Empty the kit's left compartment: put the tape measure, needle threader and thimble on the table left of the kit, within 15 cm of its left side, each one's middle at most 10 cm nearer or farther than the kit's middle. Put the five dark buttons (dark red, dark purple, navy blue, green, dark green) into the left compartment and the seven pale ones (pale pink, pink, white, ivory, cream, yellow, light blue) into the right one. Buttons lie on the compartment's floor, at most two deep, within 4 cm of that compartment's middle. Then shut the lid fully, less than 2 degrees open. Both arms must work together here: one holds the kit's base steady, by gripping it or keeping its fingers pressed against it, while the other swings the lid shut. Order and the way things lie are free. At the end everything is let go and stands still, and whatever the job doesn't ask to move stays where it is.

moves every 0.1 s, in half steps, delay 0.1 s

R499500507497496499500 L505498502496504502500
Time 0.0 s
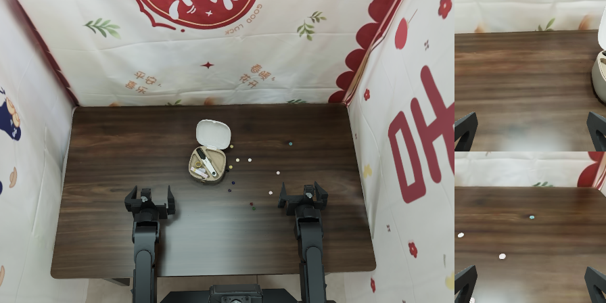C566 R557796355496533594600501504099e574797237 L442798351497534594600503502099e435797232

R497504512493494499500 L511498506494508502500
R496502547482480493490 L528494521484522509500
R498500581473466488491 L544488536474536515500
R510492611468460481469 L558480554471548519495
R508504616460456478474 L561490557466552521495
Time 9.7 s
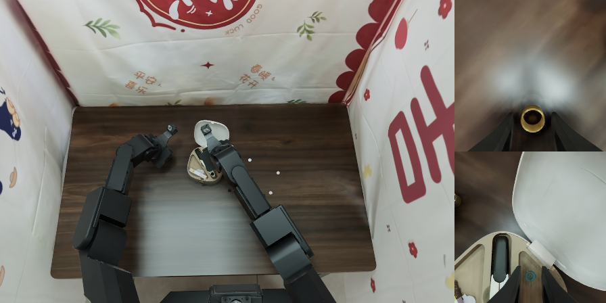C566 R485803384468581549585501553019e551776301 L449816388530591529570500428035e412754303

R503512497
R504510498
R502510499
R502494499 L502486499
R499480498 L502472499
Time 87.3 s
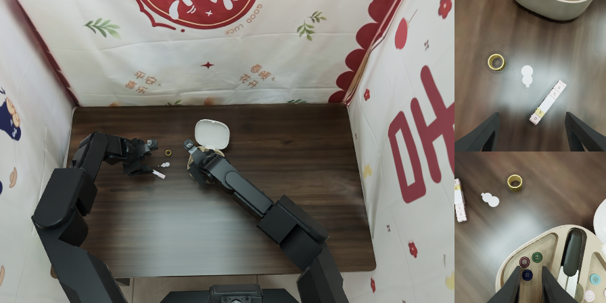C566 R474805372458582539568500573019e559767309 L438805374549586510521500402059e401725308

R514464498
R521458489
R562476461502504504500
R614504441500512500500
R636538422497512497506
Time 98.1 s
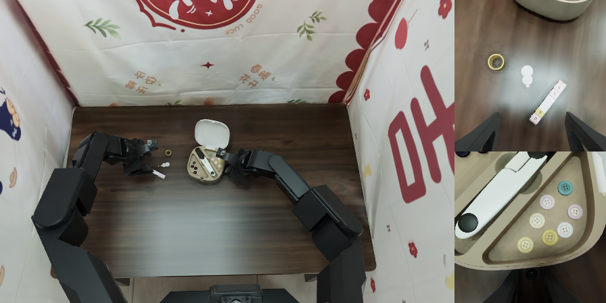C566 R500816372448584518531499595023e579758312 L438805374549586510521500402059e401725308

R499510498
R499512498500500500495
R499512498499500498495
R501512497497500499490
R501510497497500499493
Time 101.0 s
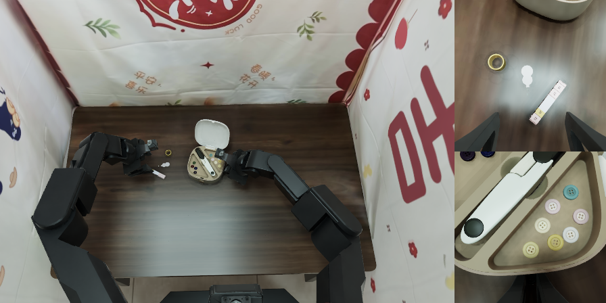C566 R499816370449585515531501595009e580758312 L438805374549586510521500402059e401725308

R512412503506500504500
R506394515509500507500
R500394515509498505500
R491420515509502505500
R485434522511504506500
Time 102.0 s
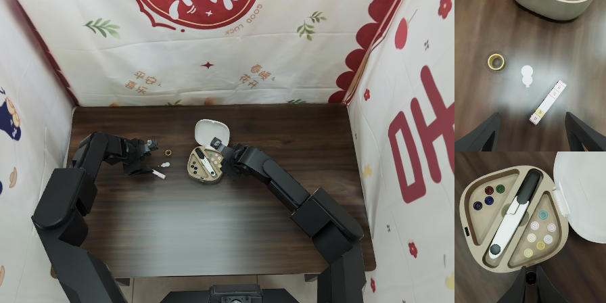C566 R491800370457585531558499582009e577762309 L438805374549586510521500402059e401725308

R408478483507524510500e420542482
R443490494504516509500
R467498499505506507500
R491500508506504504500
R496504506
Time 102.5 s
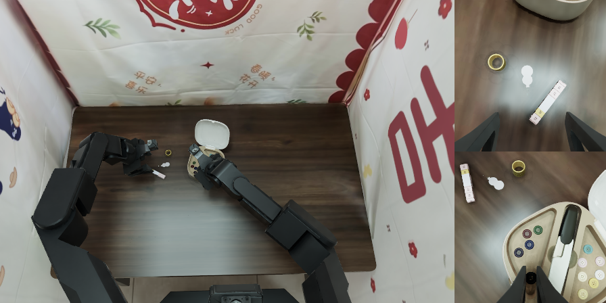C566 R479802367458582538567500574009e565770306 L438805374549586510521500402059e401725308

R494494507
R492484508
R492480508
R491480508
R491480508
R492480508
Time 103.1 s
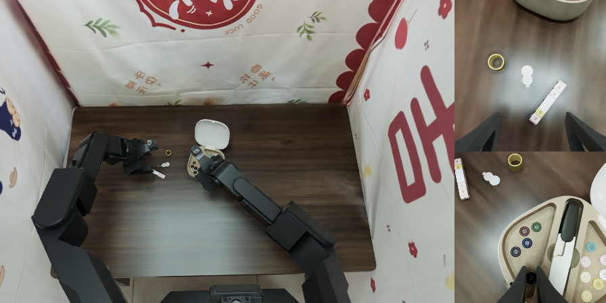C566 R480804367459583538568500573009e565771306 L438805374549586510521500402059e401725308

R492482506
R493484505
R495488504
R499492503
R501494502
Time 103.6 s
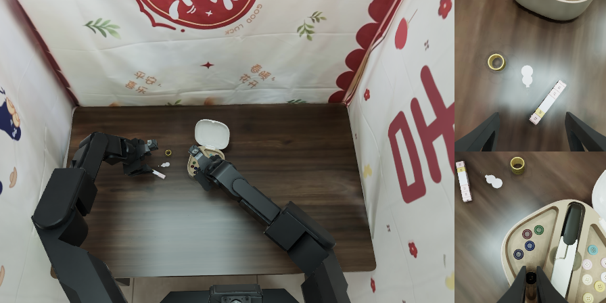C566 R479803367458582539568500573009e564771306 L438805374549586510521500402059e401725308

R501496502
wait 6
R497508503
R493518509
R496518506497500499512
R499514503497502497512
R501506502499502498508
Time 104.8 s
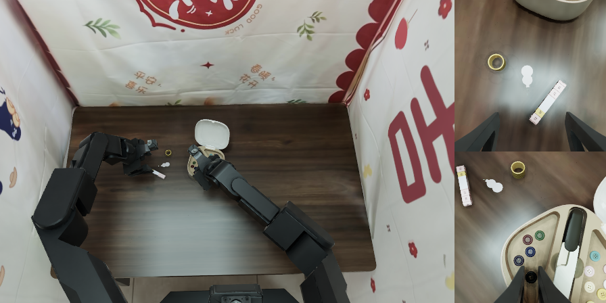C566 R478804368457581539568500574015e563771306 L438805374549586510521500402059e401725308

R500504500
R500504500
R497504499
R498492501
R500480500
R503466503501496502500
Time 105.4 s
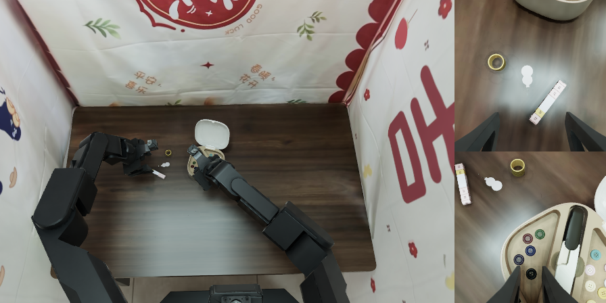C566 R478804368459583538568500573019e564771306 L438805374549586510521500402059e401725308

R505458507504492505500
R531466513509482516505
R552482515512472523505
R602504530513474521524
R612512533511470521522
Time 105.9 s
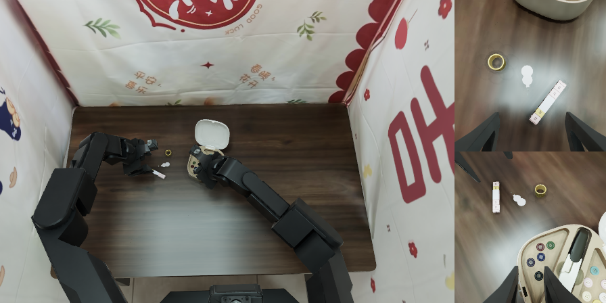C566 R480797367436570531547504588033e572767307 L438805374549586510521500402059e401725308

R609510536512468523527 L509486507
R605506538510468524517 L516472513503500501500
R601526538508474518510 L551450539510500498508
R594546538508480514500 L589426566517500495508
R568570523500490504500 L626428587521502493520
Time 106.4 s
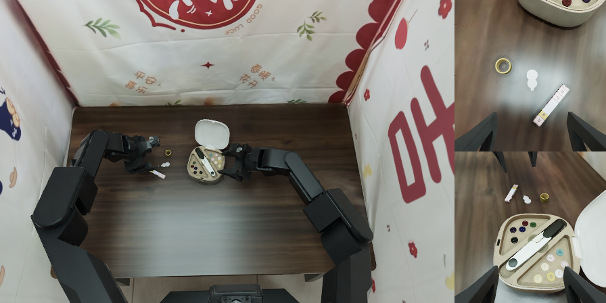C566 R498797371412545512513499599059e585759309 L442799379547587516525504403066e405724311

R549576518497500497500 L655444593522504491517
R510558509 L640472584519502494516
R482542508 L602488576516498497508
R462516503 L552492552510494498500
R471506504 L527492532504496500500e536502513
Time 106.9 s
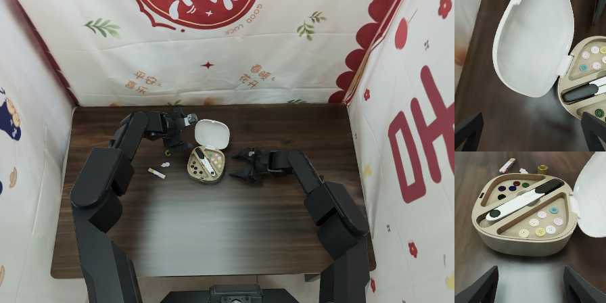C566 R502810373412546511513500599059e582756313 L471792396552581527523517404089e421723320

R496504506 L508494514
R509506505 L507494510500494496500
R508504503 L513498501
R505502502 L514498498
R505502502 L512500497
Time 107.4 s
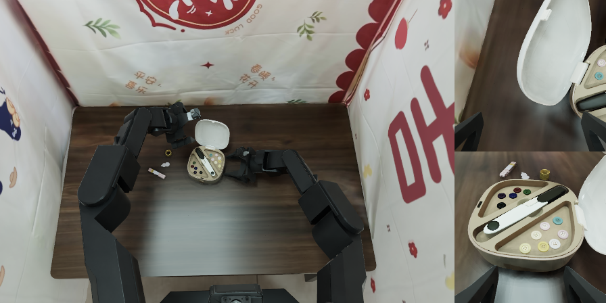C566 R499810374412546511513500599059e579756314 L471791400550581530525519405089e424723321

R505502502 L510502498
R505500502 L508504499
R505500502 L507504497
R505500502 L510502498
R504500500 L506500499
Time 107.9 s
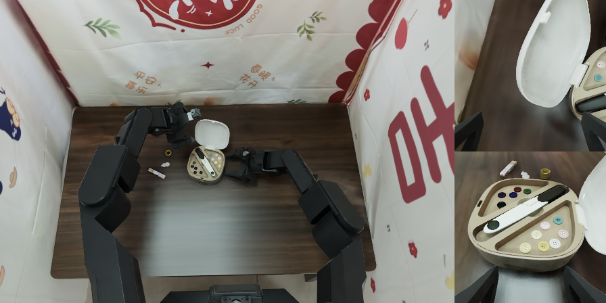C566 R499811374412547511512500599059e579756314 L471791400551581530526518405089e424723321

L504500500
hold
hold
hold
R500500500 L526502495
R500502500 L554504488
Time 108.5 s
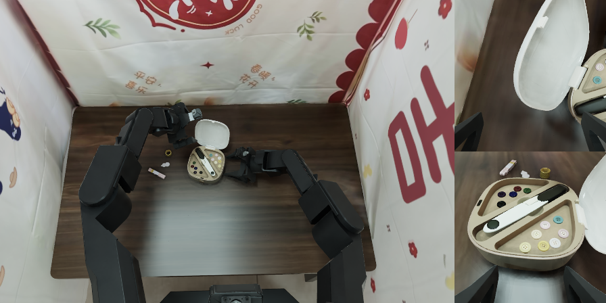C566 R499811374412547511512500599059e579756314 L472791400550581530526519405089e425724321

R496502502 L580502479499506498500
R494500502 L589500475501508497500
R495502504 L575494481
R494502502 L560494477
R492502501 L532492473
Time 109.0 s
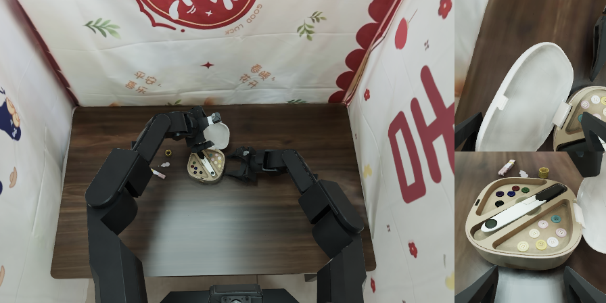C566 R499811374412547511513500599059e579755314 L488792396550581530526519405089e426728321

R491500499 L517486464
R488500498 L497484453
R488500498 L471486452
R487498499 L469492442
R487500499 L477494436e434532458
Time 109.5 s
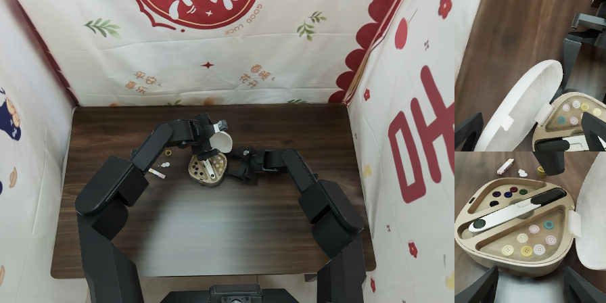C566 R499811375413547512513500599059e579755314 L490788387550581530526519405089e417732316

R487500499 L480498428e437534455
R486500497 L482502427
R486500497 L478510429
R488498498 L477514431
R493500499 L478524438
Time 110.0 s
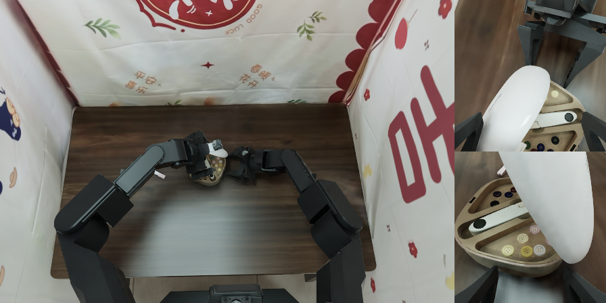C566 R498811374412547511513500599059e578755314 L488789372551580530525519405089e406739308

L478532442
R498500501 L477536456
L477538462
L477536473
L480534478
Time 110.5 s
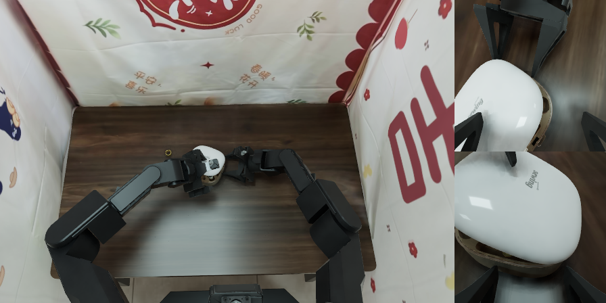C566 R498811374412547511513500599059e578755315 L486797361552580529524519405089e401744301

L478528485
L478528485
L479526487
L480524489495498504500
L480522489495498504500
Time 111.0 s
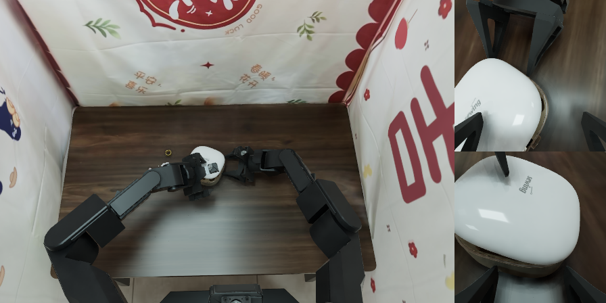C566 R498811374412547511513500599060e577755315 L486798360553579531525520405089e400745299

L480522489495498504500
L480522489495498504500
L480520489495498504500
L482518488
L485516491e495510489
L489514494
L492510497
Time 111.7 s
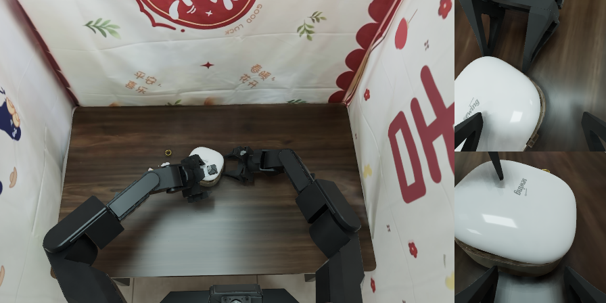C566 R497811374412547511513500599060e577755315 L485800359553579530525519405090e399746299

L494508501
L494506501
L494506501
L494504502
L494504502
L495502504
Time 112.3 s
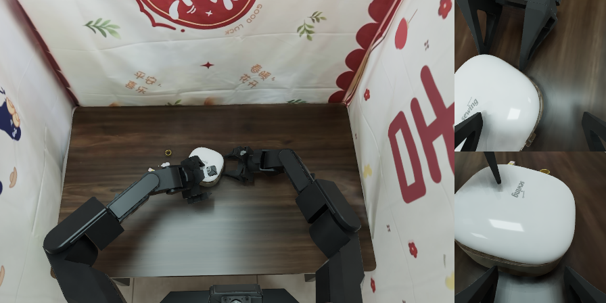C566 R497811374412547511513500599060e577755315 L485800358553580529525519405090e399747298

L495502504
L495500504
L495500504
L495500504
L495500504
L495500504
L495500504
L495500504
R498500501 L494508502
L496516500
R498500501 L497520497
L497518499
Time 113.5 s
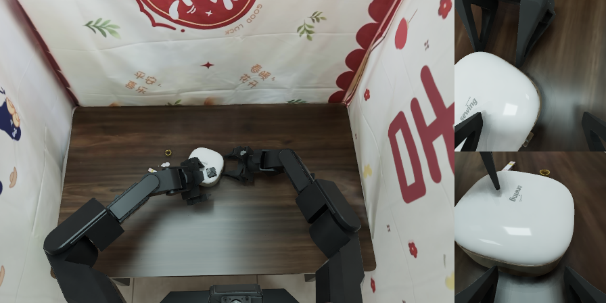C566 R497811374412547511513500599060e577755315 L484803357553580529524519405090e399747297

L499516498
L498518496
L499518494
L499518494
L498518494
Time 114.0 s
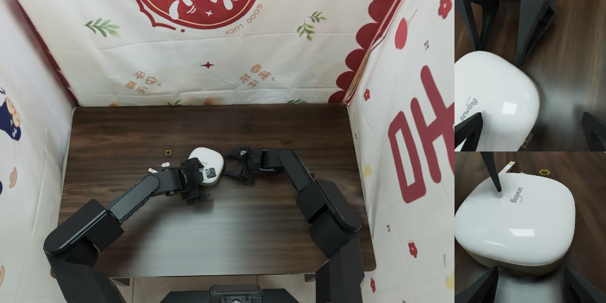C566 R497811375412547511513500599060e577755315 L484803358553579530525520405090e399748297

L499518494
L499516494
L499518494
L499516494
L499518494
L499516494
L499516494
L499518494
L499518494
L498516494
R499500498 L500508496
R502500499 L503500497
R506500498 L503494501
R507498497 L505488502
R514498498 L506474504
R521498498 L509458505
R528494495 L500440504
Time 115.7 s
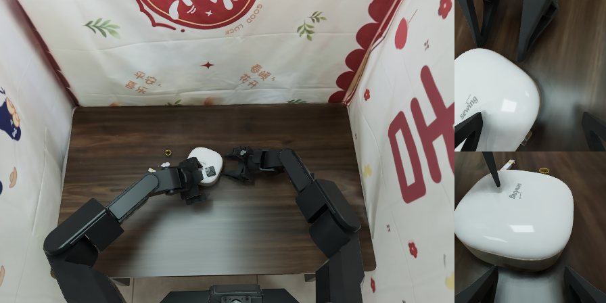C566 R497811374413547511512500599060e578755314 L483802358550582528526517405090e398746297

R541494494 L493420505507504495500
R555496496 L472418510509504496500
R555498496 L468416511512508493500
R542496495 L464430513511506491500
R533498495 L463444511510504493500
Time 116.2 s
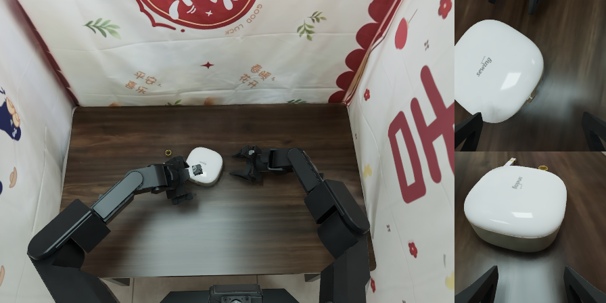C566 R504809374413548511512499599060e583754313 L471798356548584526526515405090e392742294

R524498494 L487452510510504493500
R522502495 L504452516509504492500e494492496
R518502497 L521452513509506492500
R516502496 L527458512509504492500
R516504496 L528468505507506495500
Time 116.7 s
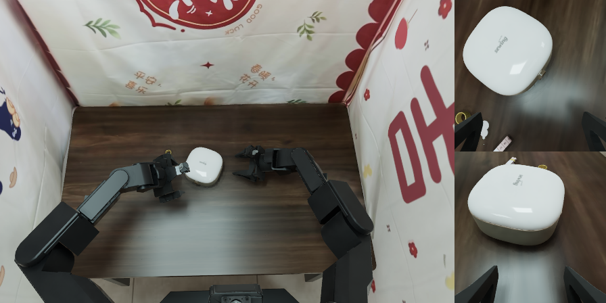C566 R506808374413548511512499599060e585754313 L464794357549583528526517405090e387739290

R516502496 L528468505507506495500
R514506496 L529466507508506492500
R506502498 L531466506508506492500
L523472508507504495500
L519476505505504496500
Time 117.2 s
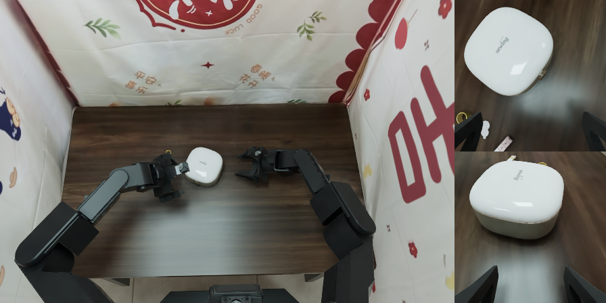C566 R508809374413547511512499599060e586754312 L464794357550582528526517405090e388739290

L515480504
L512488503
L511496500
L508498499
L504498500
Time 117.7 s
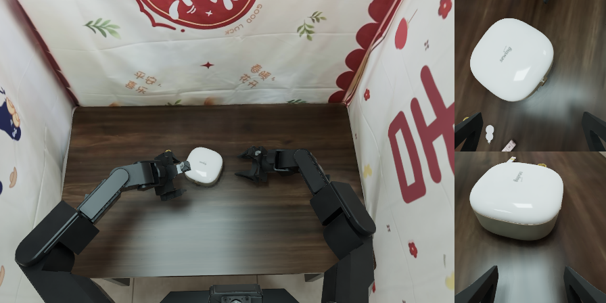C566 R508808374412547511512499599060e586754312 L466791357551581529525518405090e388739290

hold
hold
hold
hold
hold
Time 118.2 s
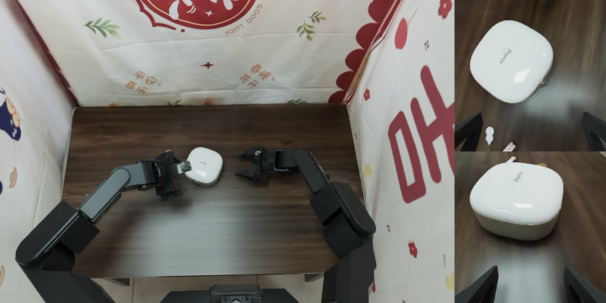C566 R508808374412547511512499599060e586754312 L466791358551581529525518405090e388739291

hold
hold
hold
hold
hold
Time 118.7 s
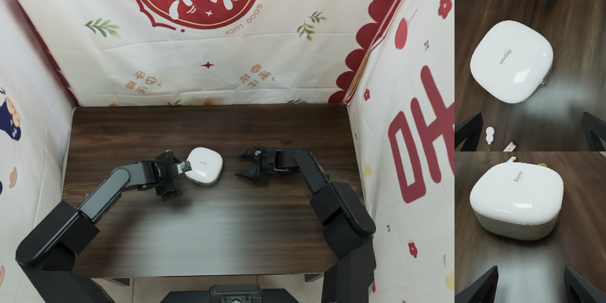C566 R508808374412547511512499599060e586754312 L466791358551581529525519405090e388739291

hold
hold
hold
hold
hold
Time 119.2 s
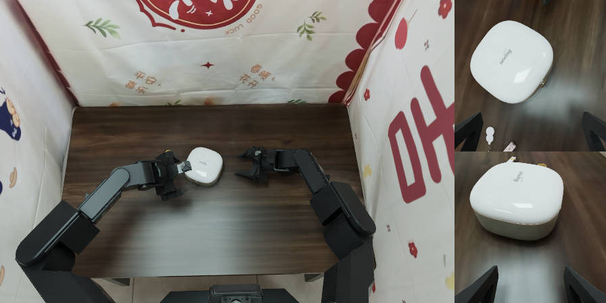C566 R508808374412547511512499599060e586754312 L466791358551581529525519405090e388739291

done
